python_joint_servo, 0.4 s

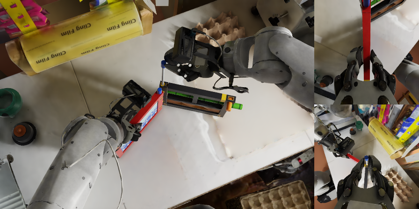R joints 68 -38 -54 -97 28 -30 24, 508 -155 306, 46 74 -48, 85 -52 1, 11. L joints 114 92 -118 -98 -56 -21 -17, 444 -32 151, 25 -45 -86, -88 -47 -1, 19. Camera 200 2 1063, 28 -12 -95, -39 -92 0
right.servo_j([1.194, -0.671, -0.945, -1.697, 0.486, -0.530, 0.420])
right.gripper.move(0.011)
left.servo_j([1.984, 1.603, -2.056, -1.712, -0.971, -0.370, -0.293])
left.gripper.move(0.019)

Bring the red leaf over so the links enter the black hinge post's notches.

right.servo_j([1.179, -0.667, -0.951, -1.708, 0.466, -0.523, 0.403])
right.gripper.move(0.000)
left.gripper.move(0.005)
